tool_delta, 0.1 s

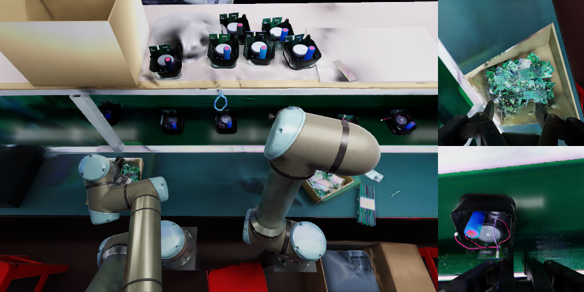R 278 943 705, 6 80 60, -99 -1 10, 15. L -433 883 379, -24 92 31, -46 17 -87, 67. Camera 1038, -2 86 50, 100 2 0

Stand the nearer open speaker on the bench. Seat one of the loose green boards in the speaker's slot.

R501484499502500500501 L499507508497501497499
